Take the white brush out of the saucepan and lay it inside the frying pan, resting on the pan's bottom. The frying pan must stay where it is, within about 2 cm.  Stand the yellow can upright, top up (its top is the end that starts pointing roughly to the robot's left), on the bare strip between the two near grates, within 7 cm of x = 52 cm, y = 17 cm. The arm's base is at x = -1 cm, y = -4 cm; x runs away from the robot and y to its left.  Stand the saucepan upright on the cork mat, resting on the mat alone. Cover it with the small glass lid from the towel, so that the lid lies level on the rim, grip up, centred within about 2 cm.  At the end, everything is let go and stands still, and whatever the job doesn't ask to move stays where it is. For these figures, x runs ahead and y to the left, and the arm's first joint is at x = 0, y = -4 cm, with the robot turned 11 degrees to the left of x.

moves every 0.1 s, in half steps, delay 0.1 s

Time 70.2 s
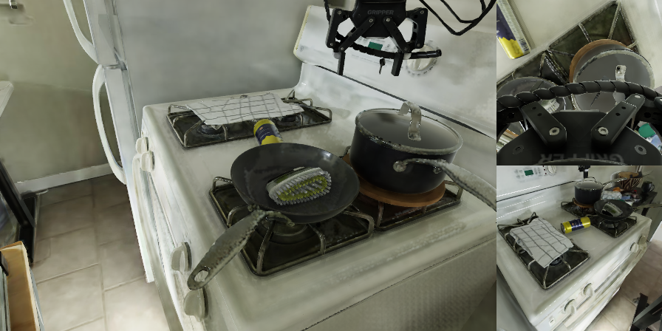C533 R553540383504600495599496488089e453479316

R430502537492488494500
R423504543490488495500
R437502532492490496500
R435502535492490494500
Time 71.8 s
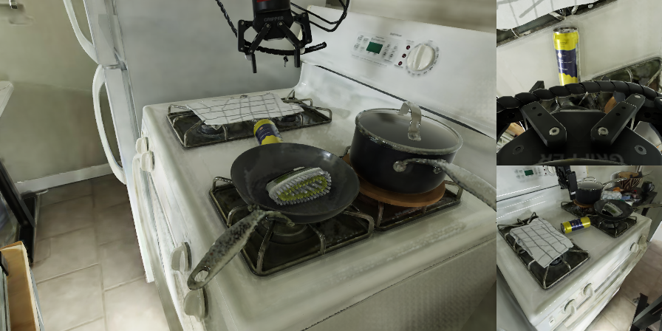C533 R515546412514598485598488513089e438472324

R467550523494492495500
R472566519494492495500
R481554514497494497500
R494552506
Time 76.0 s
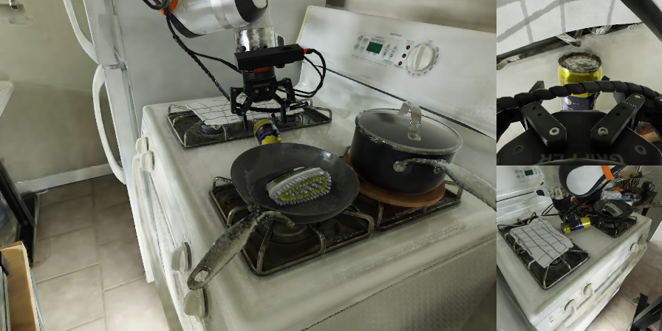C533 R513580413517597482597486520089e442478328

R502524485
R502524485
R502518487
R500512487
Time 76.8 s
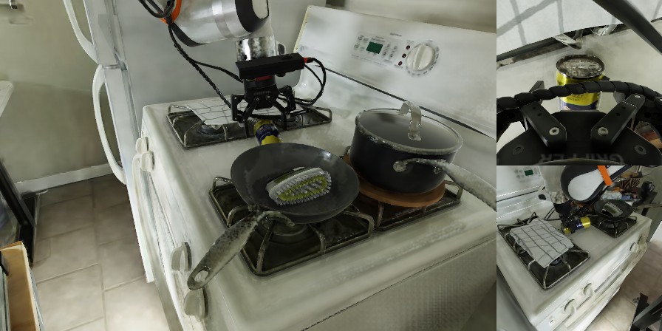C533 R514584413517597482597486520089e443479329

R498502488
R498500488
R497494490
R496490493
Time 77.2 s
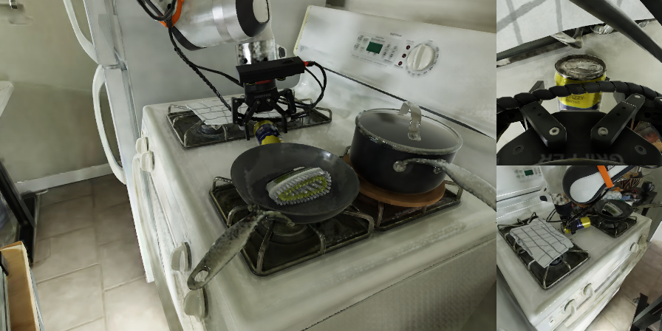C533 R514586412517597483597486519089e443479328

R496490495
R497492497
hold
hold
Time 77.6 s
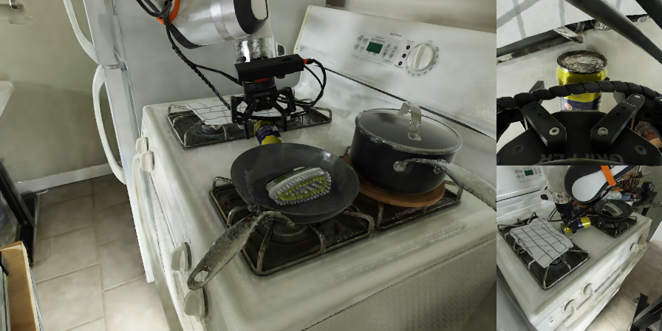C533 R514584411518597483597485520089e443477328

hold
R501504502
R501504504
R501502504
R501502504
R501502504
R501502504
R501502504
R501502504500500500460
R501502504500500500460
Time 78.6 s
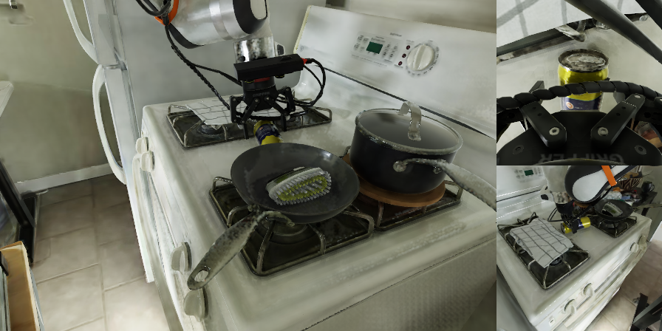C533 R514584411518597482597485520088e442477327

R501502504500500500460
R501502504500500500460
R501502504500500500460
R501502504500500500460
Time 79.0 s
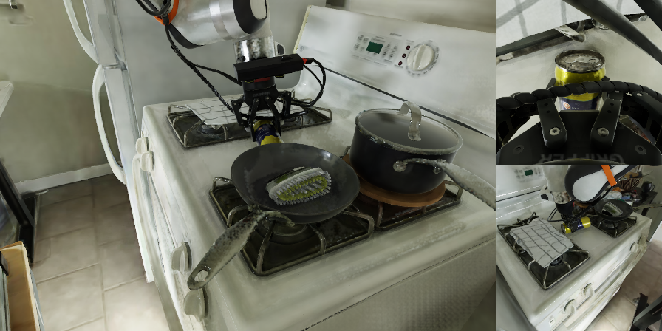C533 R514584411518597483597485520058e442477327

R501502502500500500460
R501502502500500500460
R501502502500500500460
hold
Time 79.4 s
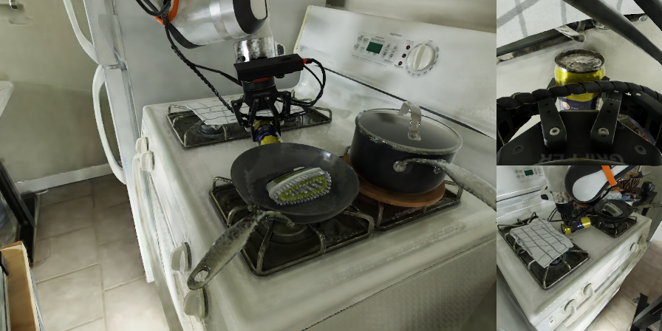C533 R514584411518597483597485520057e442477327

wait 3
R495468510
R488432516
R483398520
R476370518
R475388508
R476416497
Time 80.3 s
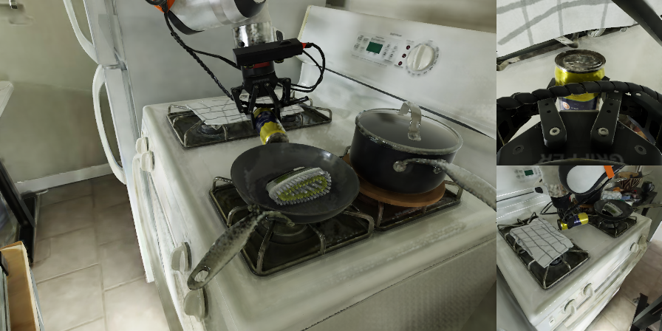C533 R513576415520597483597484519057e441477328

R479448488
R483468484497500505490
R487476485
R493482490
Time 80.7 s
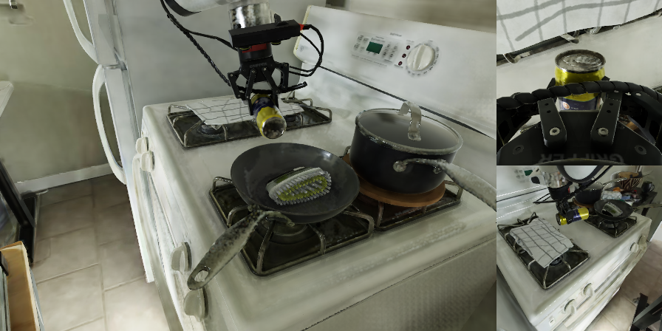C533 R511569415519597483597484518057e439475327

R496488493
R499494496
hold
R501504496
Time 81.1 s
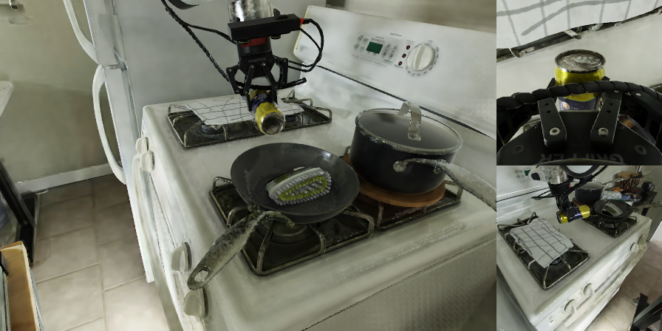C533 R511567415518597482597485519057e438474327

R499504498
R499504498
hold
hold
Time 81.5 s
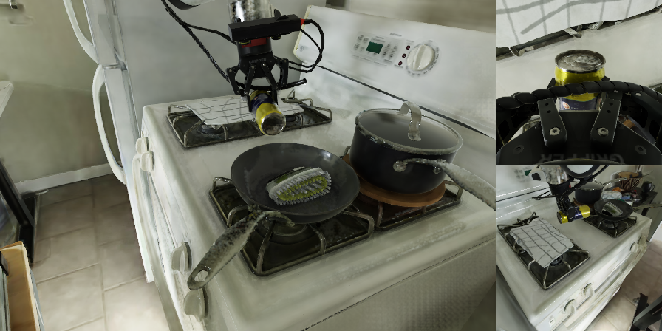C533 R511567414518597482597486519057e438474326

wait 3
R491468497508512498490
R481436493514522498490
R474422483521536493490
R469420474527544492490
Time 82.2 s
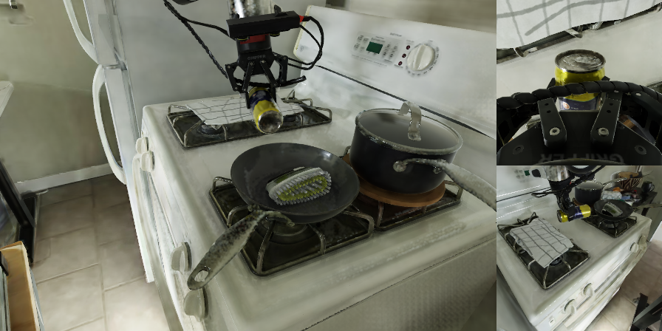C533 R509564414516597485598486514057e437472325

R467434466528548489490
R467450460528550489490
R468462458530550489490
R470468459530550489490
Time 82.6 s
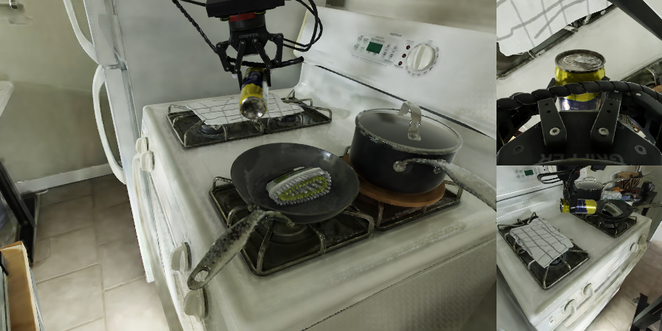C533 R506553411518598494598482491057e429464317

R473472460531550486490
R473474460533548484490
R475476462533546479490
R476478463535544477490
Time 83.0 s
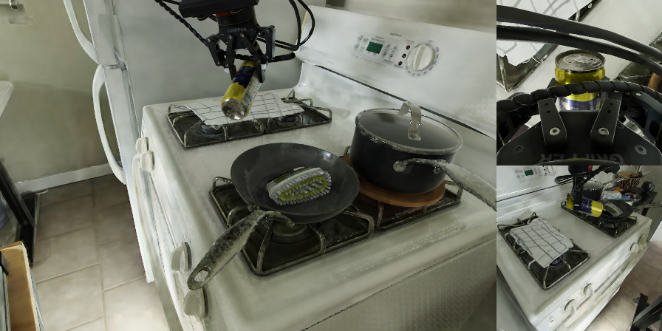C533 R502549407523597504592479466057e419458309

R476478463536544474490
R479480465535542472490
R481480466535540470490
R485482467534538467490
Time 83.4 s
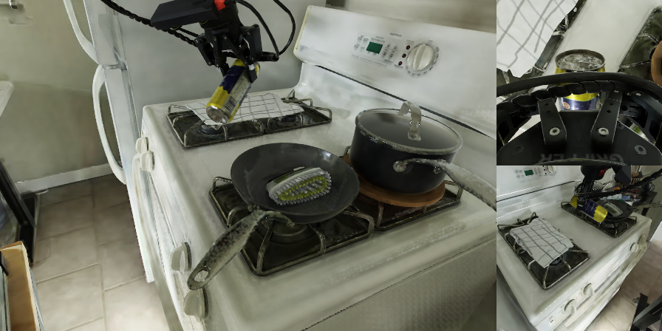C533 R498547403535592515580478444057e408455302

R487484471533536465490
R486484475535534464490
R485486479535532464490
R484484482535532464490
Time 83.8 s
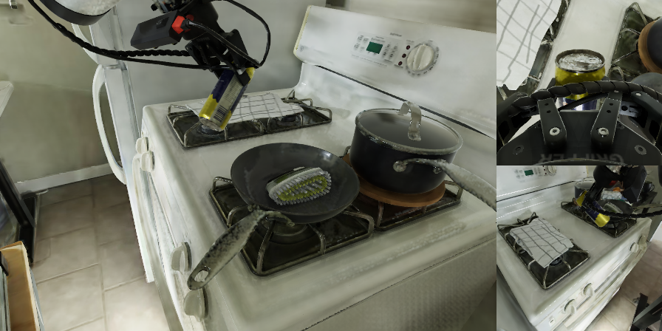C533 R496547399553583520565476428057e398454298

R486484483534532462490
R487482485536530462490
R488480487536530460490
R490478488536528460490
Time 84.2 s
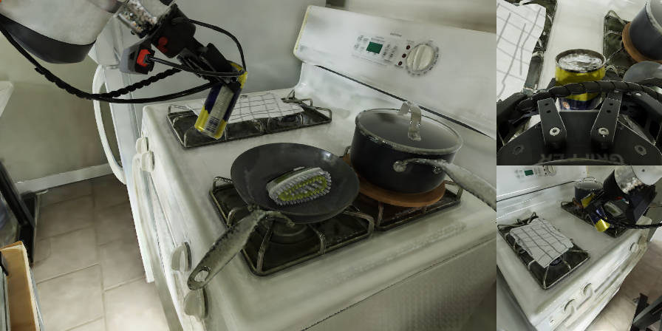C533 R494549395569569522548478415057e388455299

R489476491535528458490
R490474495537528457490e406534542
R490474495536528455490e415534537
R491472499536528455490
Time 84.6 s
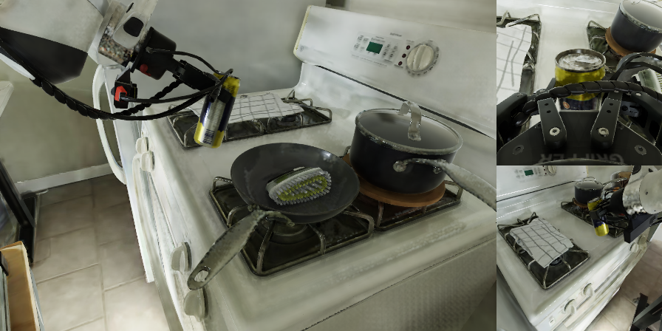C533 R491552391583553518531484406057e376458306

R490476503538526455490
R490482507538524455490
R494496514534518460490
R496504522527510471490
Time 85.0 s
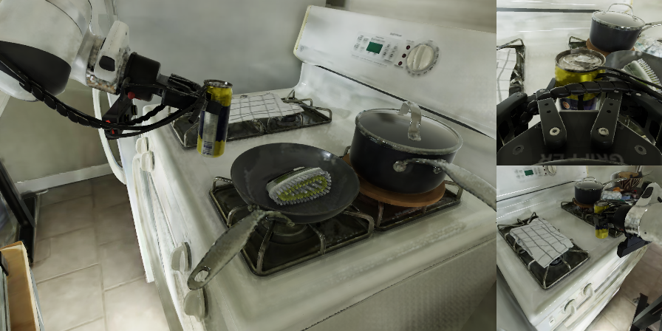C533 R489554386594533510513493401057e368463311

R499506532523504478490
R503492537519500486490
R503488543515496489490
R502486547514494491490
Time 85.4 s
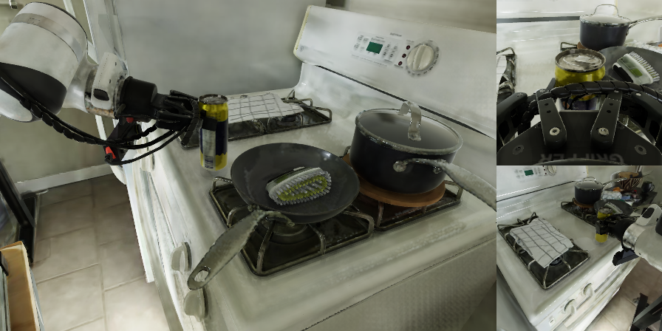C533 R488560383597524505506497400057e366465317

R501486552512492492490
R502486554513492494490
R500484554513492494490
R501486556511492495490
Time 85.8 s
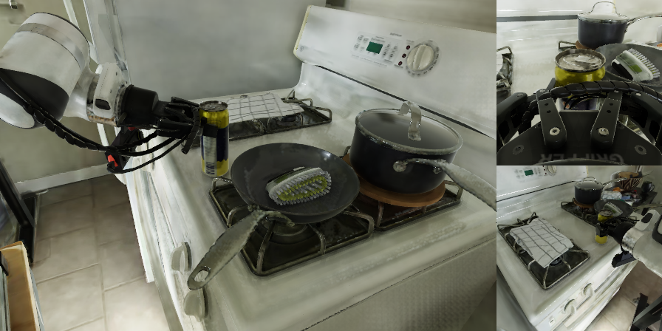C533 R489563382597523504505498400057e367466319

R498492555511492496490
R496492554512490498490e523492507
R493492552511490501490e523490501
R493492552511490503490
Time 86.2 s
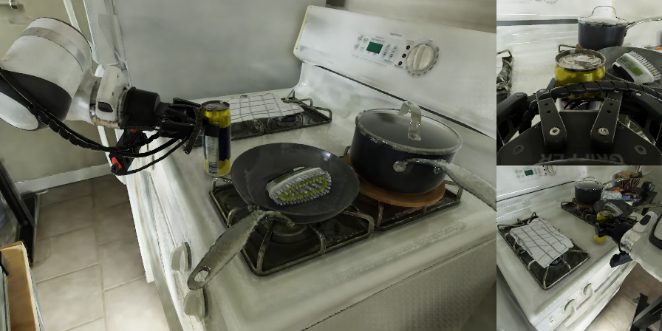C533 R490562383598520504505498400057e367467321

R491492551511492503490
R491492551511492503490
R491492551511492503490
R491492547512492505490
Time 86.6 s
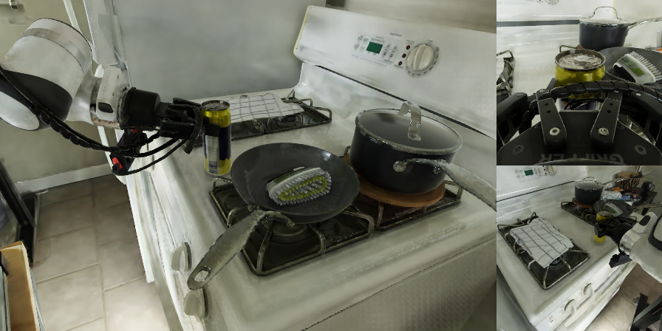C533 R489562384598519505505498400057e367467321

R495492537509494503490
R500492521505496503490
R505492509
R506494500
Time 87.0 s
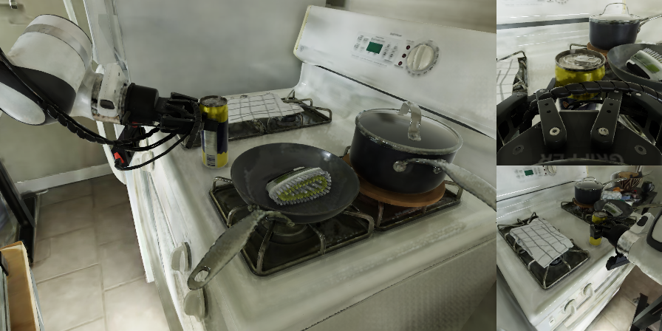C533 R488562389597521509509503400057e370466321

R505492496
R503492495
R501492496
R501494496
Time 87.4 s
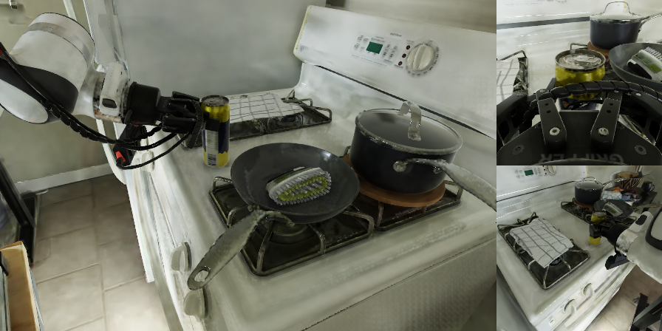C533 R489562390597522509509503400057e371465321

R499494496
R497494499
R497496499
R497496497
R499496496
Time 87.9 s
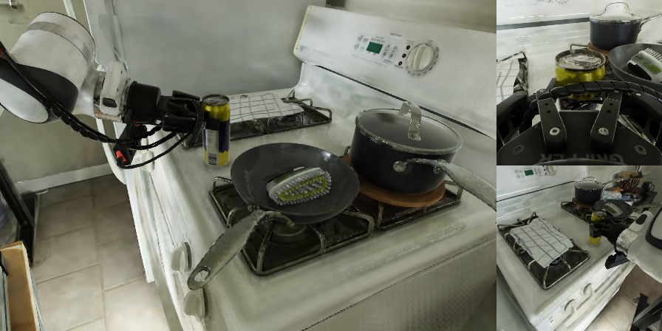C533 R489562390597521509509503400057e371465321

R499498496
R501500496
R501502496
hold
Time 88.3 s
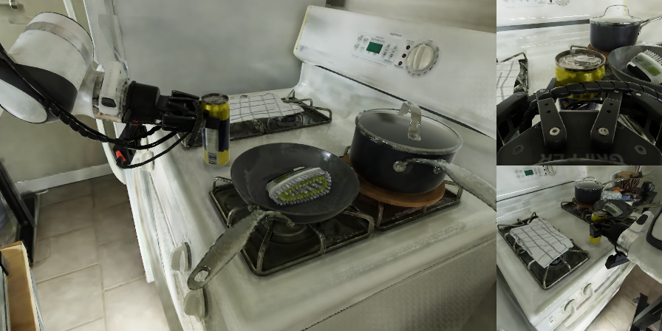C533 R489561389597520509509503400057e370466321

hold
hold
hold
hold
R498502501501500502532
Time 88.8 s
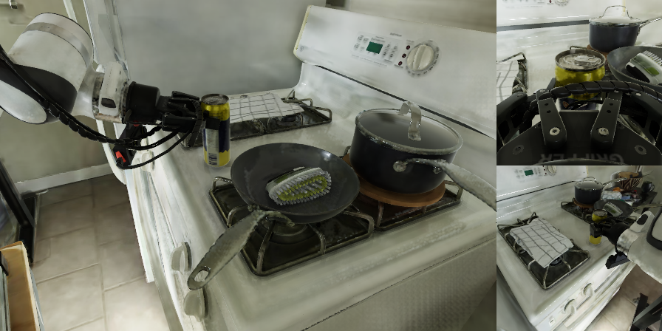C533 R489561389598520509509502400057e369466321

R498502501501500502532
R498502501501500502532
R498502501501500502525
R498504501501500502516
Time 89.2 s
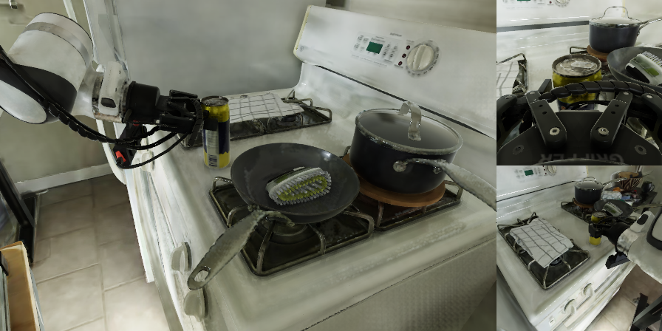C533 R489561389598520509509502400077e369466321

R498504501501500502507
R498504501
R498504501
R498504501
R500504500
R500504500
R500504500
R500504500
R472492498
R446480496
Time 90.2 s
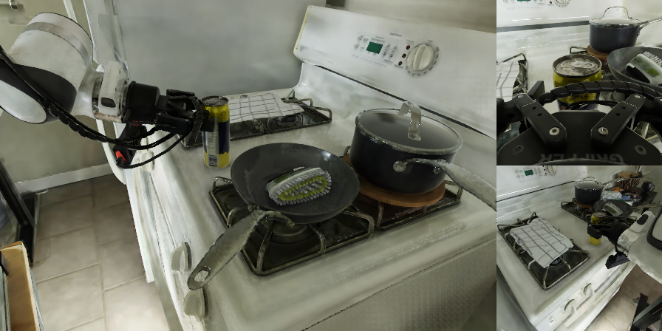C533 R489561389598520509509503400089e369466320

R428472491
R438478488
R447480483
R459480477
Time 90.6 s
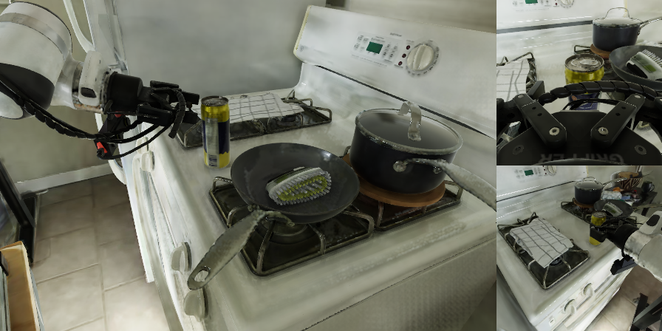C533 R479558391597522511511504401089e365464313

R466478477497506497500
R470478478497504497500
R473480481496504495500
R480482481498504494500
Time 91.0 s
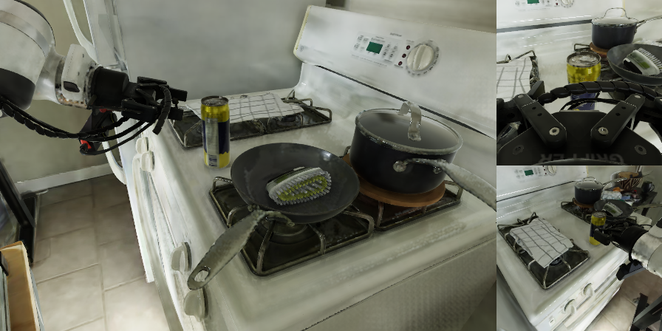C533 R474556390597523511510504401089e363464307

R483482480498504494500
R486482481498504494500
R486482481496504495500
R486484481496504495500
